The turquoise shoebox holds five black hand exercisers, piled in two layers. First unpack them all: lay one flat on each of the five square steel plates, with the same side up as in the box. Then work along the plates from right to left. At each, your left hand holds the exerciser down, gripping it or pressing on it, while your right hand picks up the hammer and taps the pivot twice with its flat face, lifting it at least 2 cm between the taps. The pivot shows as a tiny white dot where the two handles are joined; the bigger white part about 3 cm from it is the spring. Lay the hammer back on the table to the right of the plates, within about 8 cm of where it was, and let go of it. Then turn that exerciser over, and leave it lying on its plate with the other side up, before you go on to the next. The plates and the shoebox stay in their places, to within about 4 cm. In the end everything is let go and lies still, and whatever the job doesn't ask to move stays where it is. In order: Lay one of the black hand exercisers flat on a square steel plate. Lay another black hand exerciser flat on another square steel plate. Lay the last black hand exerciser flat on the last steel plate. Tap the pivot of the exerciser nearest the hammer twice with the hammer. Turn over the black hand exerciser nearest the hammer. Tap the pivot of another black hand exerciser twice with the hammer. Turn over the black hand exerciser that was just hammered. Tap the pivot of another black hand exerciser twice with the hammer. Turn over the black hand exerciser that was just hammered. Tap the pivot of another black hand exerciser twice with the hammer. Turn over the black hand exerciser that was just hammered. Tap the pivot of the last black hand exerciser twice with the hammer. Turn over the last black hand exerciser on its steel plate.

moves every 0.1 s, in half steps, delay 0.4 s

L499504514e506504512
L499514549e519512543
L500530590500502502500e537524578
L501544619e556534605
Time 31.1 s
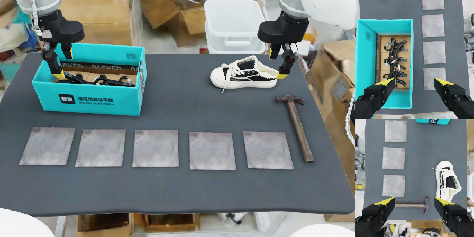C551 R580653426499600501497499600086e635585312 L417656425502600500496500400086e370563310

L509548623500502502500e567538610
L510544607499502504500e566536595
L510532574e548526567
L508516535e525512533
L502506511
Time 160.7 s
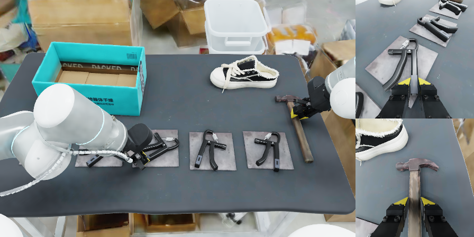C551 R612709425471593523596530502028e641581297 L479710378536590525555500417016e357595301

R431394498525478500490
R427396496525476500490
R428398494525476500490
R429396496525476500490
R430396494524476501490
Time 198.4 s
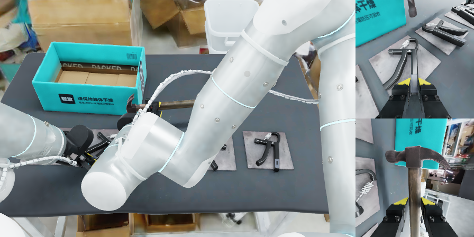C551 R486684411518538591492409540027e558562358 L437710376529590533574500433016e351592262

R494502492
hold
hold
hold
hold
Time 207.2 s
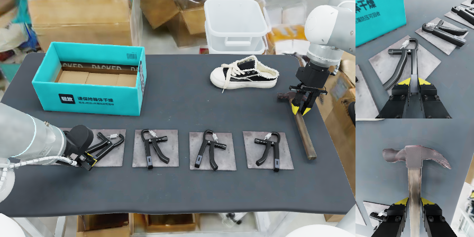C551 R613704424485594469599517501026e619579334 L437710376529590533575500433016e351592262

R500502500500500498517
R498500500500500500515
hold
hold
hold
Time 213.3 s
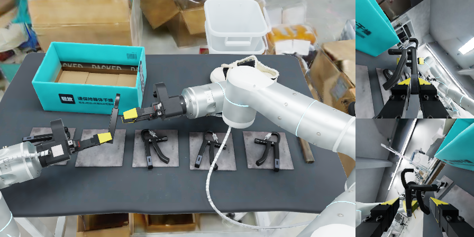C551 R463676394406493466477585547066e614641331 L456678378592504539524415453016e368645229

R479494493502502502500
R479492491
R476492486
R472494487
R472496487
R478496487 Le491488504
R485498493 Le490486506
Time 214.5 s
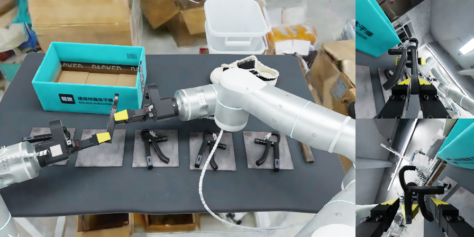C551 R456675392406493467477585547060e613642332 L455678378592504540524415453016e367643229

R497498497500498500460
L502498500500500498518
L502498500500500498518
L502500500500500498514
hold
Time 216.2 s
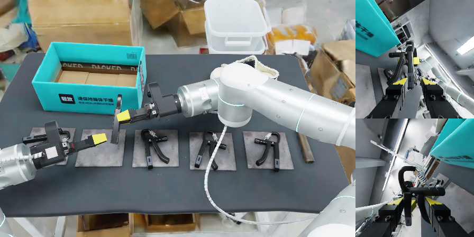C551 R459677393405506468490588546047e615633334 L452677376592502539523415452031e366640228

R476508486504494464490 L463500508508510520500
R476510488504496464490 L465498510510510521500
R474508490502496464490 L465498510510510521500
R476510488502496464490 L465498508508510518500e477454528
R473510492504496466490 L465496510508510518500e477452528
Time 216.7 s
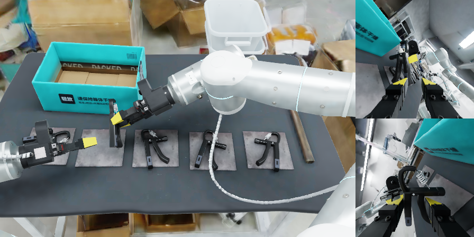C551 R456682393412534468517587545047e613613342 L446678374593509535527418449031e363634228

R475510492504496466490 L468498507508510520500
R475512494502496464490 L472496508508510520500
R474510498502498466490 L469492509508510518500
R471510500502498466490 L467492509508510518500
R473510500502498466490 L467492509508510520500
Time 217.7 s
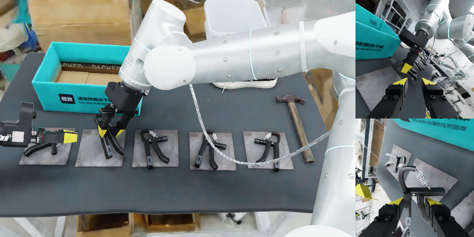C551 R449693389457584467570554546047e585587358 L431676376591536520539439432031e355614240

R460512503501500469490 L469484509510510519500
R467504503500500484490 L482490506506506512500
R469506499500500484490 L482490506506506512500
R478512505500502471490 L478488505507508516500
R470508497498500483490 L480486508506506512500
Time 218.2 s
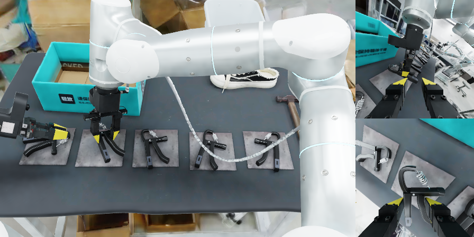C551 R446698389488594467584527547047e568594365 L424674377586549515541451424031e353606244

R463512491498500483490 L482484508506506512500
R481514502500502471490 L481488504505508513500
R468512495498500483490 L482486506505506513500
R474522490 L484486507506506512500
R495526503 L485488503506506512500
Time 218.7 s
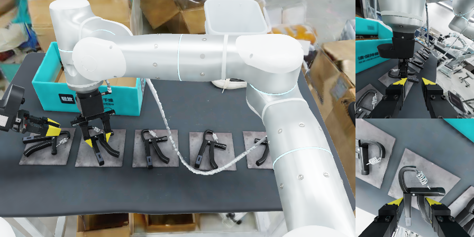C551 R442701388508594467587509548047e551607367 L420672378582557513541458419031e353600246

R504530509 L483486504506506512500
R505526503 L480482506507508516500
R504518501 L478480507508510518500
R502508500500500498521 L486482507506506512500
R502504502500500500521 L495490505
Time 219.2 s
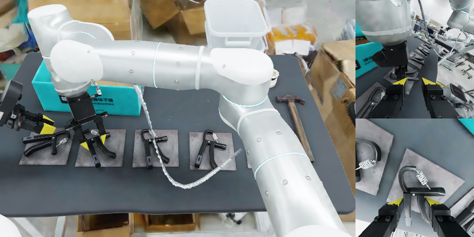C551 R438705388517593467588501547047e539615366 L417670378577563510540465416031e352595247

R502504502500500500517
hold
R503502503
R503502503
hold
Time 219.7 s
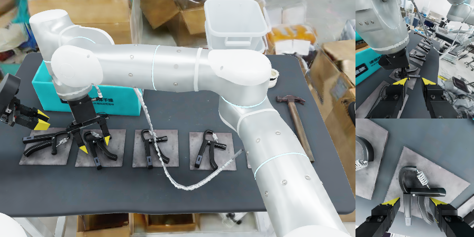C551 R439708388517593467588500547064e539615366 L414667379571570509539472412031e353589248

R502472502 L479478503505504507500
R502444502 L462454506507510516500
R495420503500502502477 L445434514510510519500
R493414503500502502477 L440430519510510519500
R492446500500500502486 L462458512506504512500
R492478500 L483480511
hold
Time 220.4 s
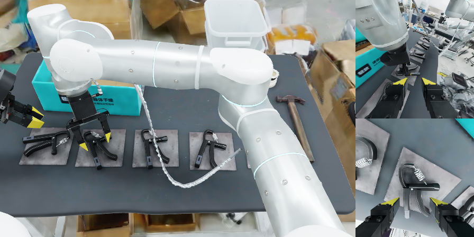C551 R440702388519592467588499547061e539615366 L409662379567574508536477410031e354585249

hold
R497500497
R497500497
hold
hold
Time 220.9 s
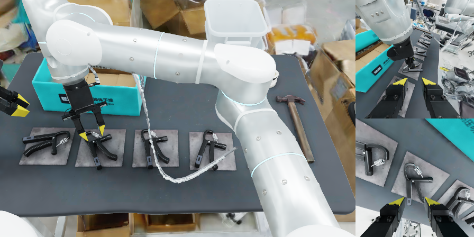C551 R439693388518593467588500547043e541613366 L403654381562578508535482408031e355578250

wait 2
R543494528e532484505
R638478587498502502500e599452508
R727464636498506500500e653424504
R676474610503512497500e613444499
R618472568502510498500e577458493
R542486514e531482497
R526498510
R505500503
hold
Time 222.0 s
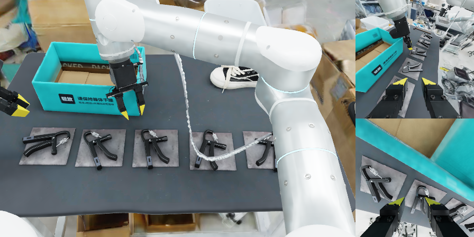C551 R470688407516592465589502546043e559604366 L403654381562578508535482408031e355578250

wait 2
R514496511502502500500e511496498
R544484539503504503500e532488495
R591468576506510508500e564476488
R645454611510518510500e598470477
R700450628512524511500e625470463
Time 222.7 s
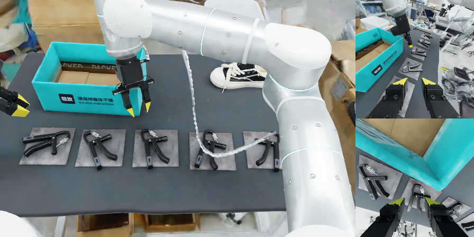C551 R474687408516592464589502546043e564601366 L403654381562578508535482408031e355578250

R750458625511528513500e646476447
R790476606509532514500e658488430
R698492558505524507500e602496450
R710510534502524509500e602506439
R738534510503522515500e617522420
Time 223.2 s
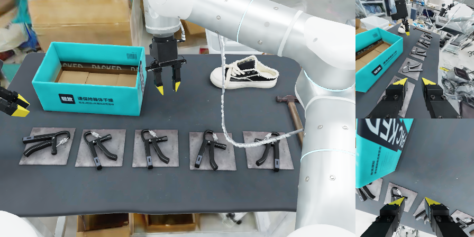C551 R502679428505595469592508539043e581597361 L403654381562578508535482408031e355578250

R700528505500524508500e593518433
R717542484498526508500e592524423
R709570456499518514500e590538412
R747594427496528516500e601548390
R726592417495528511500e586546395
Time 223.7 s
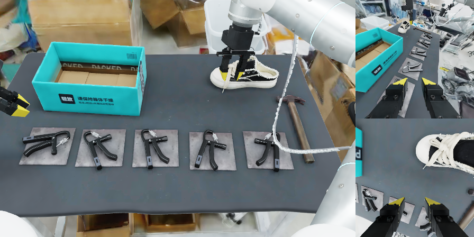C551 R557679441489596474596517521043e609599346 L403654381562578508535482408031e355578250

R658580421494520509500e555540420
R584554446494512507500e529526453
R534524475497506503500e513512478
R507508495
hold
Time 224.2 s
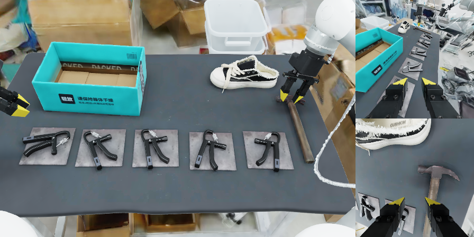C551 R605696429475594476596527505043e629607325 L403654381562578508535482408031e355578250

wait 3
L470560524505504507500e491524522
L406690571515512526500e477570573
L367796595517524541500e471610617
L420708553504516526500e484576589
L458634529498510516500e493546566
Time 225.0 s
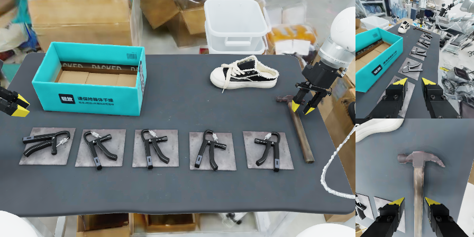C551 R613701424472593475596529501043e632610320 L403654381562578508535482408031e355578250

L467554525504506511500e498516534
L490530508
L498506502
L497498503
L499498504
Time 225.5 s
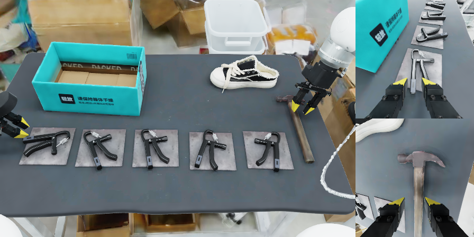C551 R613701424472593475596530501043e632610320 L382700395543589511524500403031e351595266

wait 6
R500506500 L498506500
R500512500 L498512500500502500500
R500516498 L498514500
R502514498 L502516498
R502512498 L503516497
R502512500 L501514496
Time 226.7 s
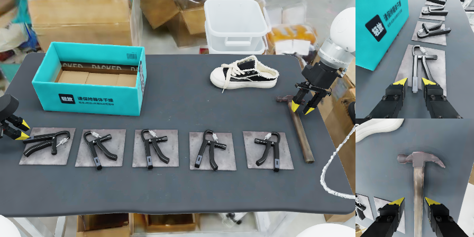C551 R613701424472593475596530501043e632610320 L381702396543590511523500403031e351596268

R502508500 L500510498
R500506500 L500510498
R500506500 L502512498
R500508498 L502512498
R500508498 L502512498
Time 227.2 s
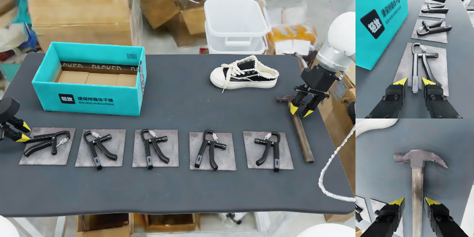C551 R613705424472593475596530501043e632612321 L381705396543590510523500403031e350597269

R502506498 L502510498
R502506498 L503510497
R502506500 L500510498
R502506500 L500510498
R502506498 L502510498
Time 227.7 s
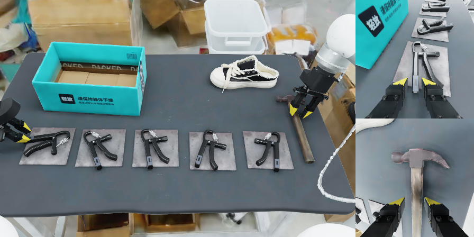C551 R613706424472593475596530501043e631612321 L381706396543590510523500403031e350598269

R500506498 L502510498
R500506498 L502510498
R502506498 L502510498
R502506498 L502510498
R502506498 L503510497
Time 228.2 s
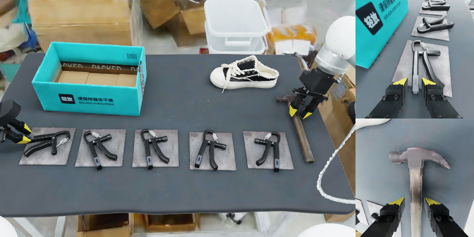C551 R613707424472593475596530501043e631613321 L381707396543590510523500403031e350599269

R502504498 L501508496
R502502498500500500460 L500506498500502500469
R502502500500500500460 L500504498500502500469
R502500500500500500471 L502504498498500500481
R502500500500500500474 L502504498498500500485
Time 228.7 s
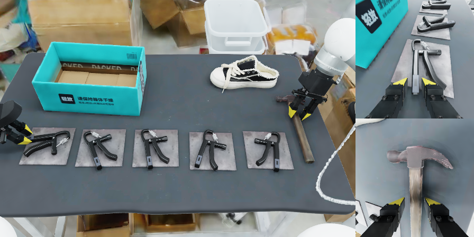C551 R612709424472593475596530501043e631614321 L381709396543590510523500403031e350600269

R502500500500500500474 L502504498500500500485
R502500500500500500474 L502504498500500500486
L502504498
L503504497
L503504497
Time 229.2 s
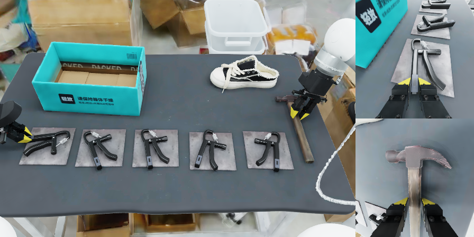C551 R613709424472593475596530501028e631613321 L381709396543590510522500402016e350600270

L503504497
L502504498
L502504498
L503504497
L503504497
R502484498 L503504497
R502466498 L502504498
R502436502 L502504498
R501416504 L503504497
R501440506 L503504497
R499472506 L503504497
R498494500 L502504498
L502504498
L503504497
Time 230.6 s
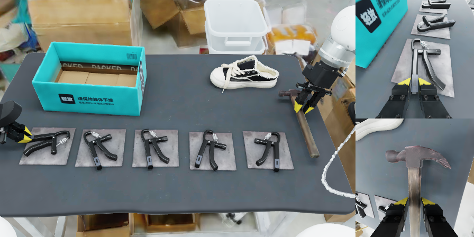C551 R613699424472592474596529501028e632609321 L381709396543590510522500402016e350600270

L503504497
L503504497
L503504497
L502504498
L502504498
R461506501498494500490e493512511 L503504497
R357516498493478503490e469542538 L503504497
R215512492490454506490e433578577 L503504497
R263502497494460507490e442558565 L503504497
R211466489501450504490e416564581 L502504498
R174416470511446498490e380580594 L502504498
R228426477511452505490e403558574 L503504497
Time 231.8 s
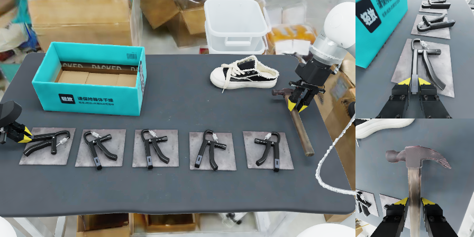C551 R600699423474592469596529506028e629613324 L381709396543590510522500402016e350600270

R218374470523448505490e381540581 L503504497
R252330462535460500490e361540579 L503504497
R297362472529466507490e392524559 L502504498
R323344467535468508490e396504552 L502504498
R383352473536484502490e404502542 L503504497
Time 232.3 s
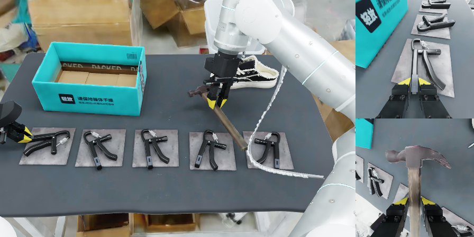C551 R534688417487592464586528542027e606629343 L381709396543590510522500402016e350600270

R387360474533484508490e416496536 L503504497
R435426479517488506490e457492519 L503504497
R484482496 L503504497
L502504498
L502504498
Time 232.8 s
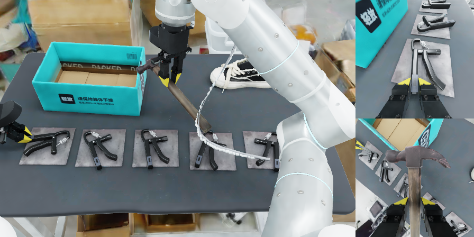C551 R495653411492599487575514564027e583634355 L381709396543590510522500402016e350600270

L503504497
L503504497
L503504497
L503504497
L502504498
R493502503503500495490e493492505 L503504497
R473508512513500480490e473470518 L503504497
R442520520523498462490e443442534 L503504497
R405534519537494447490e405420546 L503504497
R378546515550490435490e371412544 L502504498
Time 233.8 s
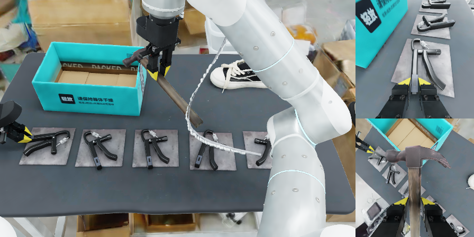C551 R490648409491599492573512567027e577631358 L381709396543590510522500402016e350600270

R357560498559482431490e340418535 L502504498
R337576475565472433490e315436517 L503504497
R331594451568464438490e308464497 L503504497
R337612426564456443490e310490477 L503504497
R352622404558454452490e328516461 L503504497
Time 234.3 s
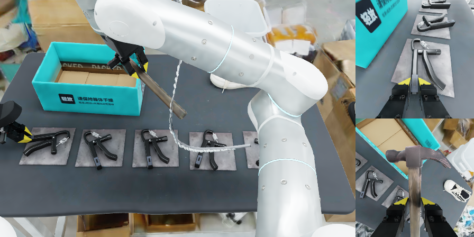C551 R473653417528593523570464562027e559619364 L381709396543590510522500402016e350600270

R373614399547456466490e356532455 L503504497
R406596409534462475490e395532457 L503504497
R446566438520476484490e437524471 L503504497
R482530473508490492490e475512486 L503504497
R498504498 L502504498
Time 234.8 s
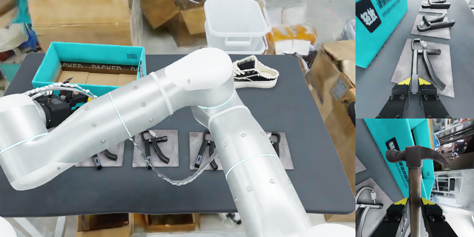C551 R435675404544547576526412540027e519613362 L381709396543590510522500402016e350600270

R503496505 L503504497
R505498505 L503504497
R505498505 L503504497
R503498503 L503504497
L503504497
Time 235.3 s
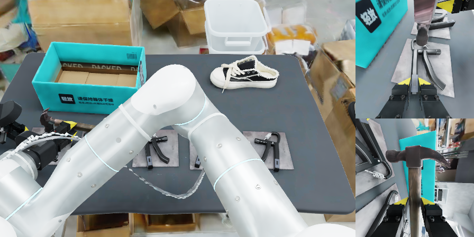C551 R425686394536534587512406532027e505617357 L381709396543590510522500402016e350600270

L503504497
L503504497
R500512500501500506490 L503504497
R500524498504500511490 L503504497
R504532499504500511490 L503504497
R503534497502498511490 L503504497
R502524498500498508490 L503504497
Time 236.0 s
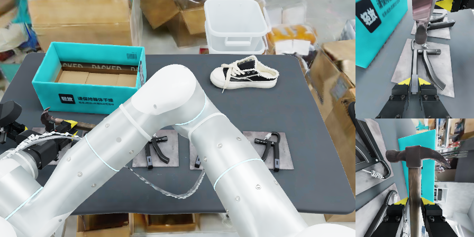C551 R425686394536534587513406531027e506617357 L381709396543590510522500402016e350600270

R504522499497500487490 L503504497
R502524498494500472490 L503504497
R496520499497500477490 L503504497
R496512499500500490490 L503504497
R498510500 L503504497
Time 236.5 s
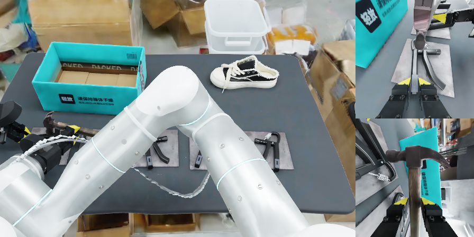C551 R426692394533535587520407530027e507618357 L381709396543590510522500402016e350600270

R498472498501498515490 L503504497
R497434495505498532490 L503504497
R499444496503498523490 L503504497
R499478496498498508490 L503504497
R501502496 L503504497
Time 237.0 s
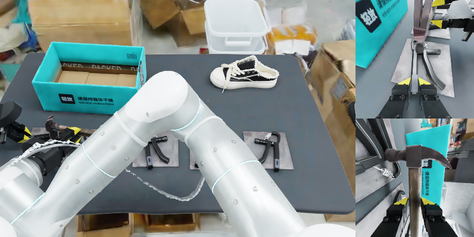C551 R426694395537532587511405530027e503619355 L381709396543590510522500402016e350600270

R500504498 L503504497
L503504497
L503504497
L503504497
L503504497
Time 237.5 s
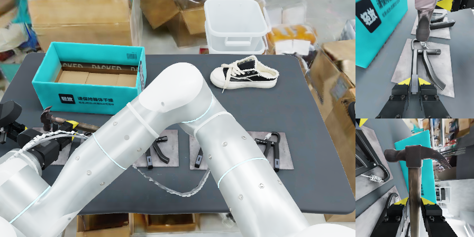C551 R426687394532535588522407529027e509617358 L381709396543590510522500402016e350600270

L503504497
L503504497
R500512500 L503504497
R502524502 L503504497
R503530503 L503504497
R503530505 L503504497
R500518502 L503504497
R500518502498502483490 L503504497
R498522502495500468490 L503504497
R496516501499500479490 L503504497
R496510501 L503504497
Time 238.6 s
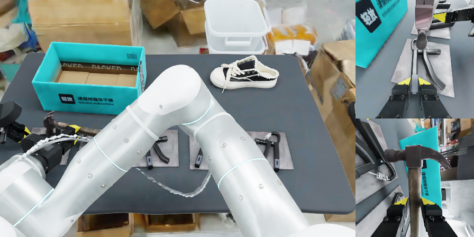C551 R426692395532535588522407530027e508618358 L381709396543590510522500402016e350600270

R498468500502500511490 L503504497
R497426497503500523490 L503504497
R522406503494508525490 L503504497
R548414507484514523490 L503504497
R569428512480518524490 L503504497
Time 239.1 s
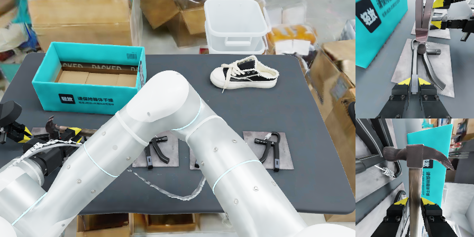C551 R426695395537532587509405531027e505619356 L381709396543590510522500402016e350600270

R575434513478520524490 L503504497
R575434513478520524490 L503504497
R575432515480522526490 L503504497
R575434515480522526490 L503504497
R575434515478520524490 L503504497
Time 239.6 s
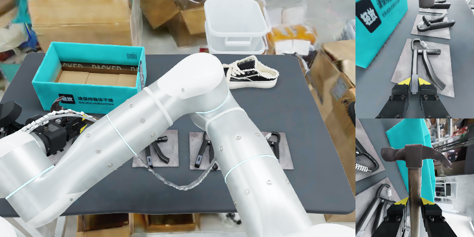C551 R436678396539547580529412538026e520614362 L381709396543590510522500402016e350600270

R576434516478520524490 L503504497
R576432517480522526490 L503504497
R576434517480522526490 L502504498
R576434517480522524490 L503504497
R576434517480522524490 L503504497
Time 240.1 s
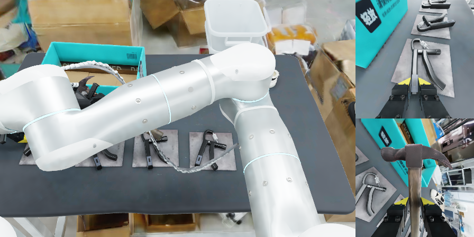C551 R455665398541568561551428547026e541612366 L381709396543590510522500402016e350600270

R574434517478522526490 L503504497
R578436520478522526490 L503504497
R577436522480524524490 L503504497
R578436520480524524490 L503504497
R574436517478524526490 L503504497
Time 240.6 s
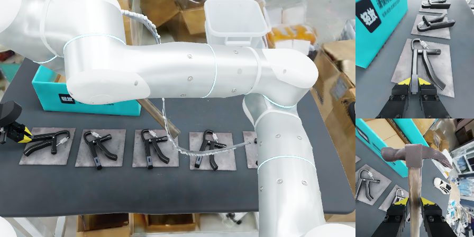C551 R473650400535585540571448548026e558615366 L381709396543590510522500402016e350600270

R544458514486516517490 L503504497
R514482509496506509490 L503504497
L503504497
L503504497
L503504497
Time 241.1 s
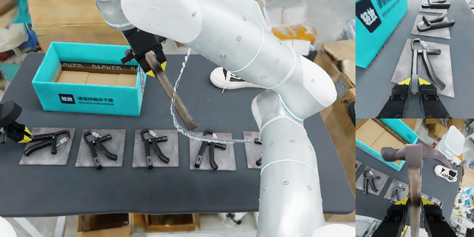C551 R491637404524595518586470541026e567620363 L381709396543590510522500402016e350600270

L503504497
L503504497
L503504497
R507516504494500499490e507500497 L503504497
R528562513481498496490e533504491 L503504497
R568622526461500493490e568508481 L503504497
R621676538446508494490e602508468 L503504497
R674704546437518498490e628500453 L503504497
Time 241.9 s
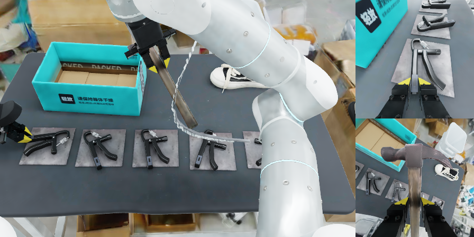C551 R492636404522596516587473541026e569621363 L381709396543590510522500402016e350600270

R729708550437530506490e643486441 L503504497
R670626537465528502490e594488458 L503504497
R703610538472536506490e596480448 L503504497
R734614537474536523490e609460435 L503504497
R711586530482536508490e584468447 L503504497
